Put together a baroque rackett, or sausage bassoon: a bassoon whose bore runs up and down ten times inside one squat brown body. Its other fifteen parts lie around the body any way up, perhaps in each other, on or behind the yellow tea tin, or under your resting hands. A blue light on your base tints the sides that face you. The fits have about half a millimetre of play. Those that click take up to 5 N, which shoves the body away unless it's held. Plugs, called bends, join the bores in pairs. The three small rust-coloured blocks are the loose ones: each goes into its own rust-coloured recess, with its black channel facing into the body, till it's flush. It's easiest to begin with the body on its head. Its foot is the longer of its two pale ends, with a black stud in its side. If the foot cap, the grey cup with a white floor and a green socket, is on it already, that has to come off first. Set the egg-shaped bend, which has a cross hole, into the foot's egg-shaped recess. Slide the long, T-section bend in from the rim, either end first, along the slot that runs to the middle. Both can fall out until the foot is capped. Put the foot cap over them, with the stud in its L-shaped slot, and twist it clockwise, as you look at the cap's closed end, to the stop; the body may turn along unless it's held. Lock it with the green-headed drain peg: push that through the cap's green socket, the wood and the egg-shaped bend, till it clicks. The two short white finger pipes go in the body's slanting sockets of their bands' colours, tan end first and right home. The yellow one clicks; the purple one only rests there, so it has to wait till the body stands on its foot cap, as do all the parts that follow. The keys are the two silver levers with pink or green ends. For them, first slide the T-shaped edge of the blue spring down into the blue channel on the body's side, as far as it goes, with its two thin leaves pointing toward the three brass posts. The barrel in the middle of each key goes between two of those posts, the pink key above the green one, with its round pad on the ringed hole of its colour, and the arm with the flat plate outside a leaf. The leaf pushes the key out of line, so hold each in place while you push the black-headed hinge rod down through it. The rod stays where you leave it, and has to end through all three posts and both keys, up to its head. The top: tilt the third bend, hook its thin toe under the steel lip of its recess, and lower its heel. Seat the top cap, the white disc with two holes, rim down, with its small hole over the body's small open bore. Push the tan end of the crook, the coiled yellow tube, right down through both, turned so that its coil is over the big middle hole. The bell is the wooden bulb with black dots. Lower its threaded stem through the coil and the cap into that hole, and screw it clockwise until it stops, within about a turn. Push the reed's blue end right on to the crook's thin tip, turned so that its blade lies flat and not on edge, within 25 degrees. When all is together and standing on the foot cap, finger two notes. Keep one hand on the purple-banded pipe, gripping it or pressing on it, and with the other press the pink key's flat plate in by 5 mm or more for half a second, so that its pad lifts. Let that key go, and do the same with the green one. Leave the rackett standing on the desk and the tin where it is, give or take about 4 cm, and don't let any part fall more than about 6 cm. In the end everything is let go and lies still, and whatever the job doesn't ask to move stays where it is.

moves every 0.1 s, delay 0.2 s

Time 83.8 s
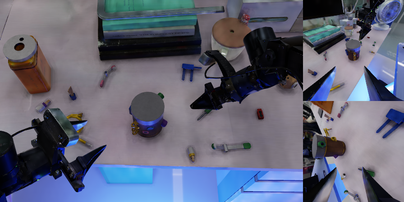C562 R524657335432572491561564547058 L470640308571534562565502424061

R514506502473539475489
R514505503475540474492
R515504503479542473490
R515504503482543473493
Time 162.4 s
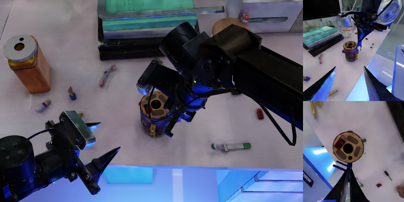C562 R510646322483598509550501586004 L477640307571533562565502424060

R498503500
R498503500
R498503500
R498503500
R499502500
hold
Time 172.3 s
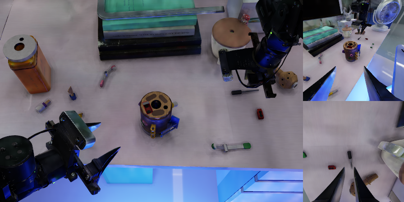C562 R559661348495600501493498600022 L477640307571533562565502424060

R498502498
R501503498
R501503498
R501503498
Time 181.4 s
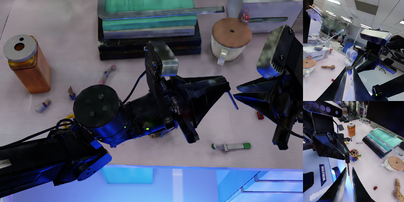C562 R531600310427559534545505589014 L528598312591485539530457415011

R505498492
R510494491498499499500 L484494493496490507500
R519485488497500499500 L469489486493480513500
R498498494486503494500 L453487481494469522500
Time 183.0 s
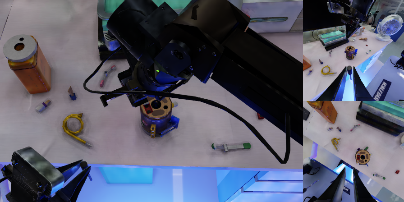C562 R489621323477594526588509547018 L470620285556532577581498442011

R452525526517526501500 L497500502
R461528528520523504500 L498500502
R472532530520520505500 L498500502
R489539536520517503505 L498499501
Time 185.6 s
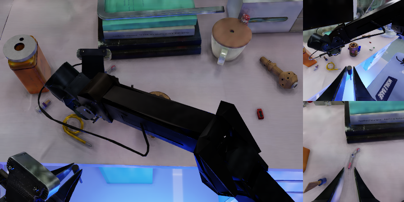C562 R466662357497572570600504500023 L467622285552533578583501444011

R497513504
R497510503
R497508500
R497508499
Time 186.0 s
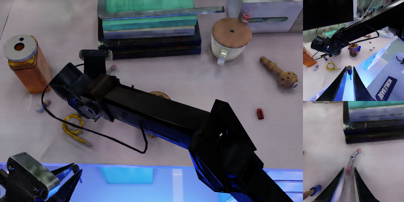C562 R466666360497572570600504500023 L467622285552533578583501444011

R498508498499499500494
R498508498498499500494
R498508498498499500489
R499507498499499500490
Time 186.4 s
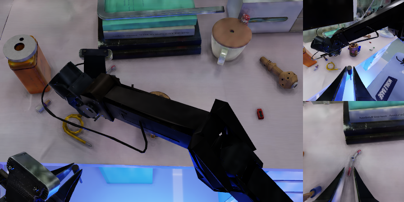C562 R466666360497571570600504500019 L467622285552533578583501444011

R500504499499500500492
R500502499499500500495
hold
hold
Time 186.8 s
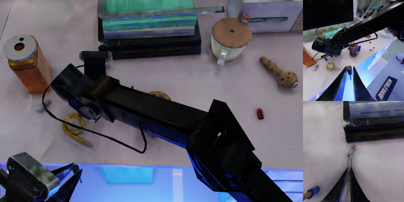C562 R466668360496572569600504501005 L467622285552533578583501444011

hold
R500500500500500500504
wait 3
R500485499
R500469498
R501458497
R501452497
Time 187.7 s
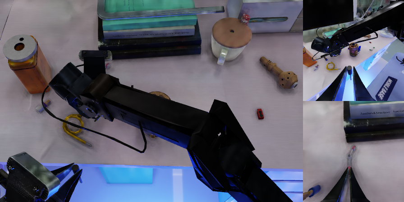C562 R466666359497573568600503501004 L467622285552533578583501444011

R508453491500496501500
R516457485498492500500
R526461477498479499500
R534464472498468500500
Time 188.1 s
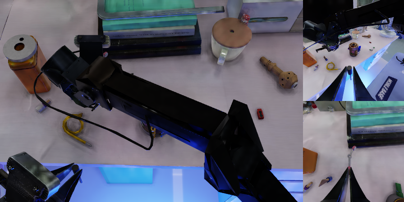C562 R467651357495574567600504504004 L467622285552533578583501444011

R537465468502461502500
R536465467506459503500
R534475460505457500500
R533484455502457497500
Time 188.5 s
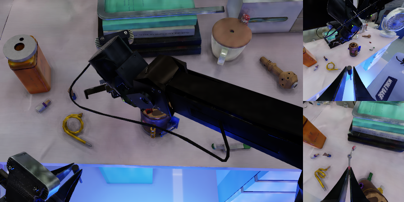C562 R480641346475577559594504534004 L467622285552533578583501444011

R535495451501457497500
R537503447500457498500
R534506449502457502500
R530505453504457506500
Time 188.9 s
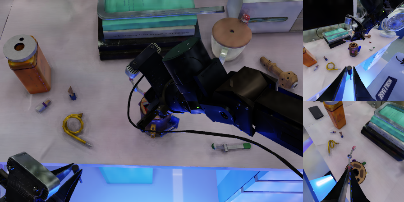C562 R494634328450577540565503576004 L467622285552533578583501444011

R520508467507455505500
R512511478510452503500
R506527478504480502500 L520506519502505498500
R503540474497510502500 L540511538504509497500
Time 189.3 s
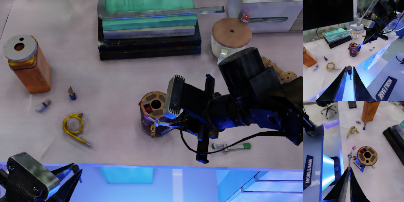C562 R507637310433574508512501599004 L467622285552533578583501444011

R496537489496517501500 L558510544506516495500
R490527511499512502500 L562505543508519492500
R488516518500505503500 L555503540508518491500
R489509515 L549501536508516491500
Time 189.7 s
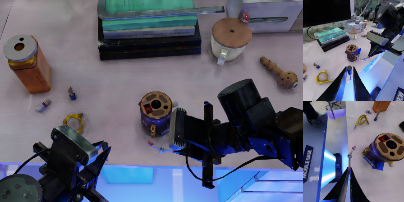C562 R508651303434575506513503599005 L480630300557534575579501439011

R489502514 L536496526507511493500
R489498514 L524493518506506495500
R493498508 L515495512504503496500
R497498503 L511499510503502498500
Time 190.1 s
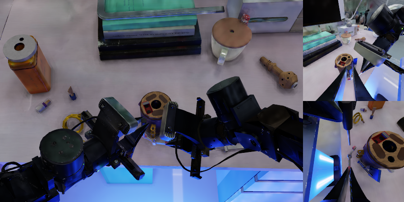C562 R505656309433574508516503599005 L496636313569527567570500428011

R498498500 L507497505502502498500
R498498500 L504494501502502498500
R498499500 L502494499502502498500
L502494499502502498500
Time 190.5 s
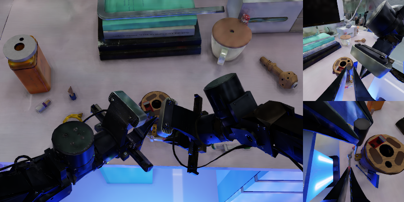C562 R504655310433574508516503599005 L499637316570526567569500428011

R499499500 L502494499502502498500
L502496499
L501498499
hold
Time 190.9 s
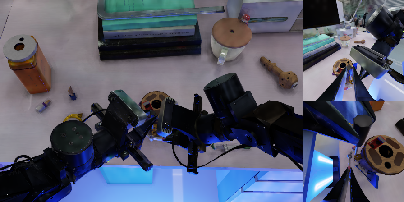C562 R503655310433573508516503599005 L499635316571524566568500427011

hold
hold
R501500501501499500500 L501501500
R502500502503499499500 L502502501500500499500
R502500502504498499500 L501503501
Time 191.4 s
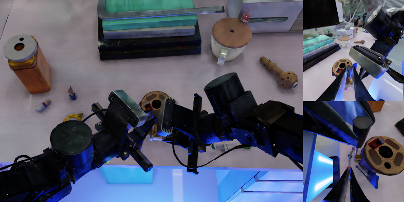C562 R503655310432573508515503599005 L500635316571524566568500426011

R503500503504497499500 L501502500
R504500504504497499500 L500502500
R503500503504497499500 L500503500
L500503500
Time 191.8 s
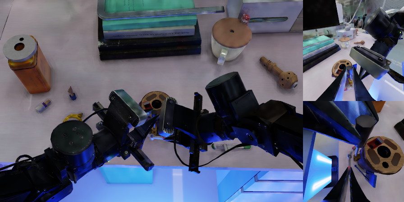C562 R504655311432573509513500599005 L500635317572522566568500426011

L500503499
hold
hold
hold
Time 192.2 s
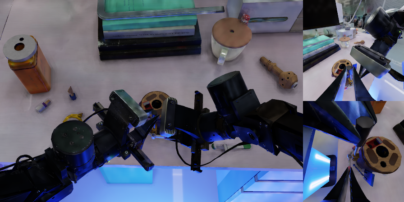C562 R505655311432573510511497599005 L500635317572523566568500426011

hold
hold
hold
hold
